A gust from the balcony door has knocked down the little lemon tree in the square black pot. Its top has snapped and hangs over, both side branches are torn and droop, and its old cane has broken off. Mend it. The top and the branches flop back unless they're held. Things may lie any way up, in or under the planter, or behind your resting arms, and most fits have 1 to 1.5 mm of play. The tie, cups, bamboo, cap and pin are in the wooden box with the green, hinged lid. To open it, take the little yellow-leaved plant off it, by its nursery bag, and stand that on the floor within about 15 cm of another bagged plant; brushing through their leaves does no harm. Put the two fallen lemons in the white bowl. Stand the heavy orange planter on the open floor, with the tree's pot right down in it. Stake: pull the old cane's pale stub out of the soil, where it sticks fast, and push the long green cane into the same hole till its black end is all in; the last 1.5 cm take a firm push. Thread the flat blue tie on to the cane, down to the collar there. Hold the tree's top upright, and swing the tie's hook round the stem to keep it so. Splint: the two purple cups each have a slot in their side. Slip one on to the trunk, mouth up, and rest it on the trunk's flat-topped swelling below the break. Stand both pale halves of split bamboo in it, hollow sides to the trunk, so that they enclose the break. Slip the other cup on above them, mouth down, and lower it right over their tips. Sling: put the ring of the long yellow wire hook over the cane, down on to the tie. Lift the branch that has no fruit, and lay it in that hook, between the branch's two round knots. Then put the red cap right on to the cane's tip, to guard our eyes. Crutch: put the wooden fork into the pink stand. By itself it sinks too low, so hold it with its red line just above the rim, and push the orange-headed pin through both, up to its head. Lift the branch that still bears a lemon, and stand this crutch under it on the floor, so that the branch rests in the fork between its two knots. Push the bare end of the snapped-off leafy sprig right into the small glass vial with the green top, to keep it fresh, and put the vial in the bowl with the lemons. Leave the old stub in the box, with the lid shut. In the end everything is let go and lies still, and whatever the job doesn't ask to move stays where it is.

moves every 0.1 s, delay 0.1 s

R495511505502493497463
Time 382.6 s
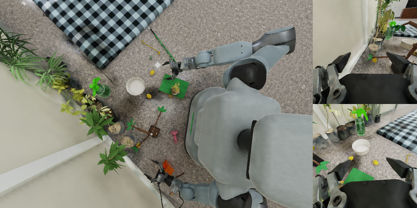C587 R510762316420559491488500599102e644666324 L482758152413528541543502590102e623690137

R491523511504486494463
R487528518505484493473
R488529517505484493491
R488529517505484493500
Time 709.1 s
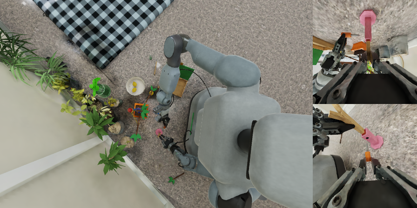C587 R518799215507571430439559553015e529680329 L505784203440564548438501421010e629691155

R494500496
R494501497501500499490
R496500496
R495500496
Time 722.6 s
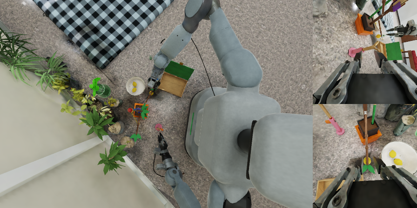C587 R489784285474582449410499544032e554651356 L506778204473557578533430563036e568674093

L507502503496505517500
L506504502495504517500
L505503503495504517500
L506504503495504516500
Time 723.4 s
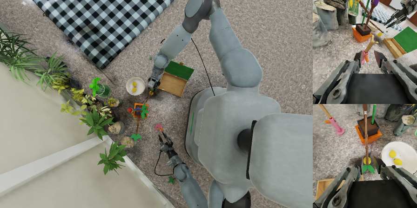C587 R489784285474582449410499544032e554651356 L508780205455550574570468564036e572677095

L503503504493503517500
L505504503493503516500
L504504502493503516500
L503503501496502508500
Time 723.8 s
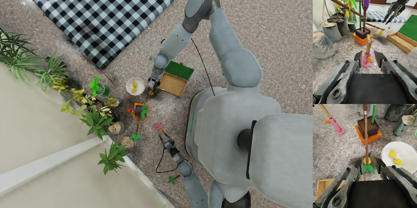C587 R489784285474582449410499544032e554651356 L508781207446545571578495562036e575680097

L504503500
hold
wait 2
R498507495 L496505508
R497513491 L491509514500499500500
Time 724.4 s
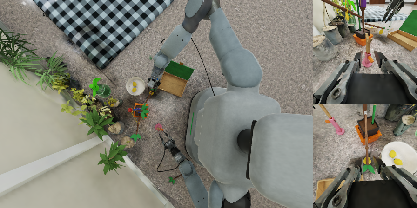C587 R489785284474582449410499544032e553651356 L508782207445544571579499561036e576682099

R498514489 L488508516
R498509494500501500500 L492506511
R497507494 L494504506
R497508494 L496503505
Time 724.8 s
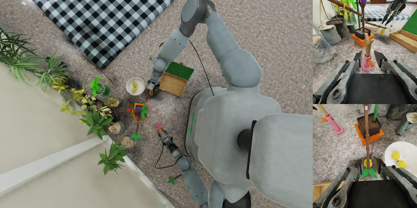C587 R488790281474582449410499544032e550655354 L505785212444544570578499562036e576687102

R497507494 L497503505
R497506496499501500500 L498502505
R497505496 L498502504
R498506496 L497502504
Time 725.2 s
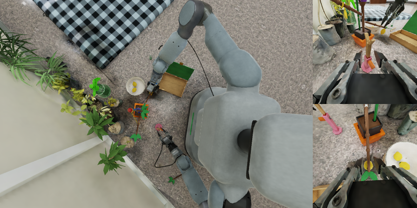C587 R487793279474582449410499544032e548657352 L504786213444544570578499562036e576689104

R497505495 L497502505
R498503497 L498501504
R498501499500501500494 L499500502500500501494
R499500499500501500494 L500500501500500501494
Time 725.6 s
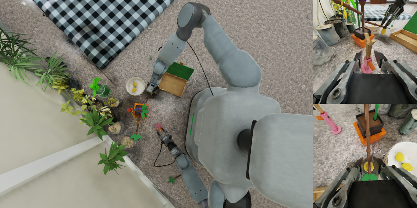C587 R487795278474582449410499544032e546659351 L503787215444544570578500562035e575690105

R499499498499501500488 L500499501500500500488
R500499498499500500488 L500499501500500500488
R500499499500500500488 L500499501500500500488
R499499499500500500489 L500499501500500500488
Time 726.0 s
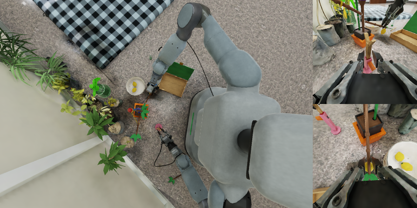C587 R487795278474582449411499545018e546659351 L503787215444544570578500562021e575690105

R499499499500500500491 L500499501500500500490
R499499499499500500493 L500499501500500500492
R499498499499500500495 L500499500500500500492
R499498499500500500495 L500499500501500500495
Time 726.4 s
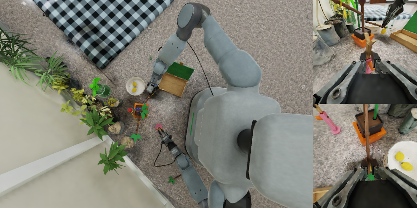C587 R487795278474582449411499545009e546659351 L503787215444544570578500562014e575690105

R499499498500500500495 L500499500500500500495
R499499498499500500504 L500500500500500500504
R499499499
R499498499
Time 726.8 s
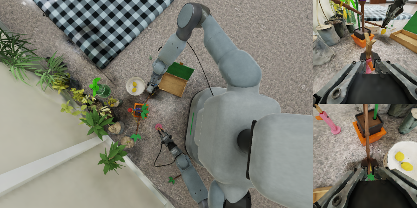C587 R487795278474582449411500545009e546659351 L503787215444544570578500562014e575690105

R499498498
R499499498
R499499498
R499498498
R500498498
R499499498
R499499498
R500498498
R499498498
R499498498
R501487501 L500494500
R502475503 L499487501
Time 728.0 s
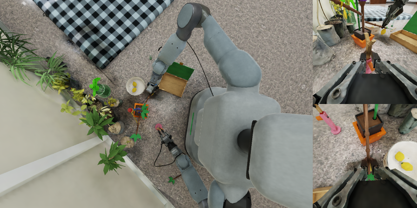C587 R487794278474582449411500545009e547658352 L503786215444544570578500562014e575690104

R501468502 L498487502
R500466499 L497491504
R498465497 L497496511
R497465495 L495497518
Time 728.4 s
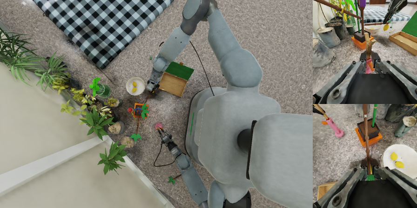C587 R488783280474583450411500545009e552651355 L503783216445544570579500562014e575689104

R496469492e516491507 L493496530
R495472491e514494505 L491496535
R496476491 L492496533501501500500e492517515
R495477491 L492497531e489516515
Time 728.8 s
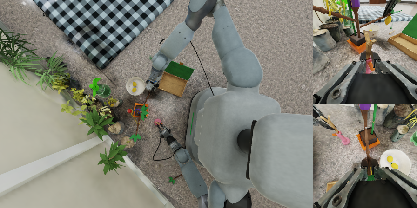C587 R487772278475583450411500545009e557647358 L501783227445545571579499562014e575695109

R494475490 L491499534
R494477490 L493498533
R496486493 L493498531
R498494497 L491499533500501501500
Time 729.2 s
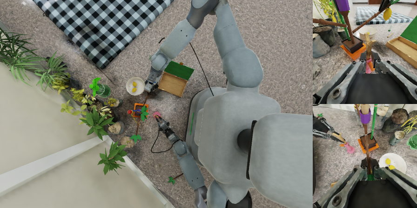C587 R486765276474582449411500545009e559645359 L498782240446544571579499561014e572702116

R499497499 L492498531
R499497499 L492499530
R499497498 L494502528
R499497498 L494500526e488511517
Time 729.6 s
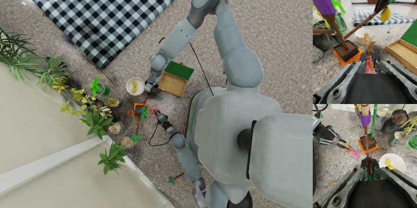C587 R486765276474582449411500545009e559645359 L496782253446544572580499560014e570707125

R499497498 L495501517e488506510
R499498499 L496502514
R499498499 L497503513500501500500
R499498499 L497503511
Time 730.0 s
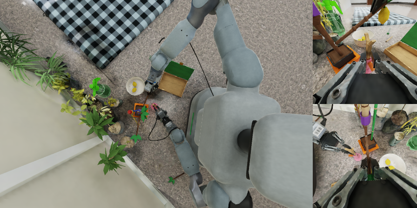C587 R486764275474582449411500545009e559645359 L495783260446544572580499560014e567711130

R499498499 L496502508
R499498499 L498502508
R499498499 L498501508
L498501508
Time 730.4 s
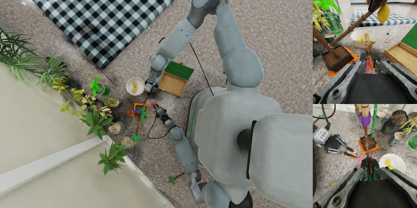C587 R486764275474582449411500545009e559645359 L494784263447544572580499560014e566712133

L498502508
L498501505
L499500502
hold
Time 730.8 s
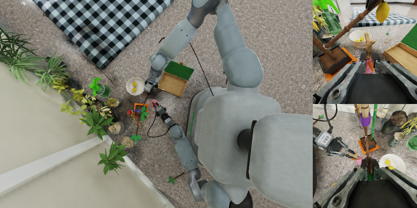C587 R485764275474582449411500545009e559645359 L493785266447544572580499560014e565713135

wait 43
L488501505
L477501510
L470500512
L470502511500498500500
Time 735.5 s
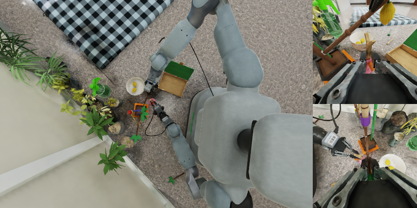C587 R485764275474582449411500545009e559645359 L488785269447544573580499559014e562714138

L482502506
L492502502e490500502
L497504500e491499499
L498503500
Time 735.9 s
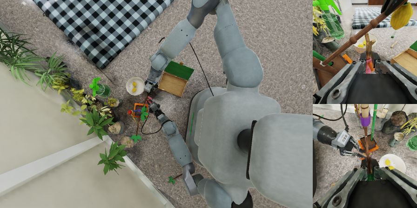C587 R485764275474582449411500545009e559645359 L481785272445543572579499561014e558716142

L499503499
L500504499
L500505499
L501504500
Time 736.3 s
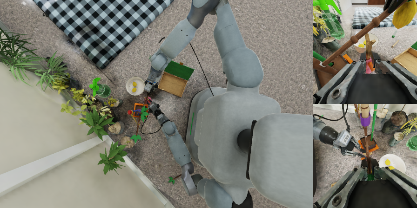C587 R485764275474582449411500545009e559645359 L480786272445544571579500561014e557716142

L501502500
R501506502
R503512504
R504516505
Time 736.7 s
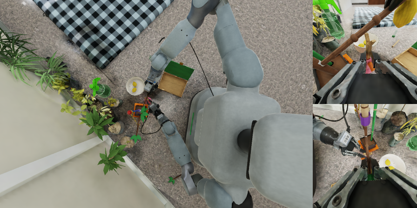C587 R485765275474582449411500545009e559645359 L480786271445544571579500561014e557716143

R504514504
R503511504
R502507502
R502507502
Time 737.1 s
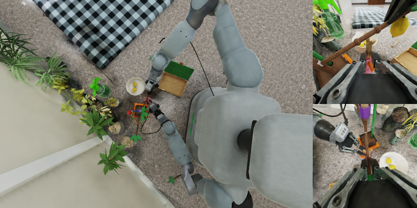C587 R486769277474582449411500545009e559646358 L481786272445544572579499561014e557716143

R503508503
R503509503
R503510503
R503508503
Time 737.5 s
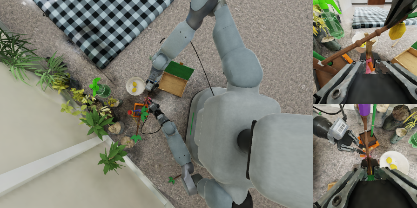C587 R487771278474582448411500545009e558647358 L481786272446544572579499561014e557716143

R503505502
R502503501 Le495499498
R502503501 Le495499498
R502503501
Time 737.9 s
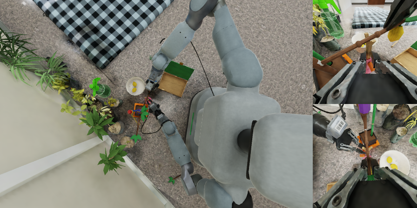C587 R487772278474582449411500545009e558647358 L481786272446544572579499561014e556716143

R502503500
R502503500
R502503500
R502502500
R502502500
R502502500
R502502501
R502502500
R502501500
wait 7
R500501500500500500527 L500500500500500500518
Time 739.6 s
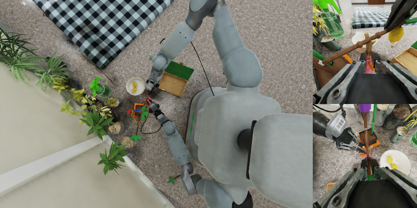C587 R487772278474582449411500545009e558648358 L481786272446544572579499561014e556715142

R500501500500500500527 L500500500500500500518
R500500500500500500520 L500500500500500500513
R499500500500500500506
hold
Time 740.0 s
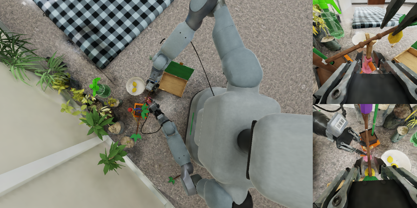C587 R487773278474582449411500545034e558647358 L481786272446544572579499561030e556715142

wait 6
R504489507 L508494489
R508478514 L516487478
R505480513 L516490481
R504483514504498500505 L512492487500501500500
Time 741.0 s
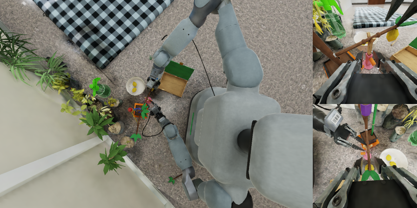C587 R489768282474582449411500545035e563644360 L484784266445544571579500561030e557713136

R505483521507497498505 L510494486499502500500
R503480528508496498500 L511500477496505500506
R501480530509495498500 L512502473494508501506e489482470
R501480531510495498500 L512503470494509501500e487480469
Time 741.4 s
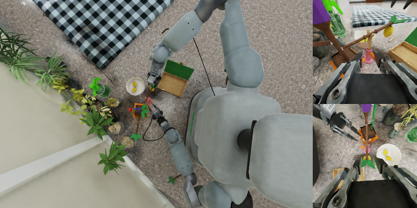C587 R492762292480588456408499540039e568640361 L488783258449546572582502557033e558709128

R501486528510495498500 L513503470494509501500
R500491526509496498500 L513503469493509501500
R501495526508496498500e506500501 L514504468493510501500
R501497518505498499500e505502500 L508501481496506501500
